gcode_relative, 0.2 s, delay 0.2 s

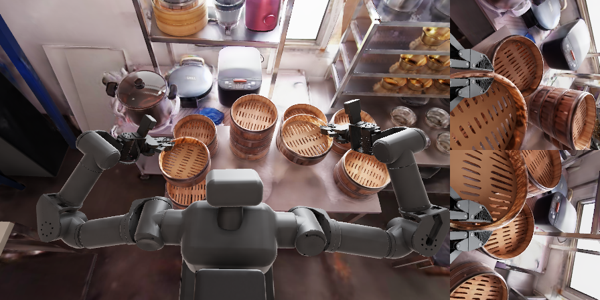R 453 -382 274, 65 30 -69, 41 -91 -1, 14. L 389 262 207, 51 -50 -70, -67 -74 5, 14. Camera -188 1 1162, 50 3 -86, 4 -100 0

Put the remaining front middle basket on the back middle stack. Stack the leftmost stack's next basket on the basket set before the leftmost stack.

T1 G91 G1 X46.9 Y-10.9 Z-2.5 A0.5 B0.6 C-0.4 S0.0
T2 G91 G1 X-10.1 Y1.6 Z-25.7 A-0.2 B0.0 C-0.1 S0.0
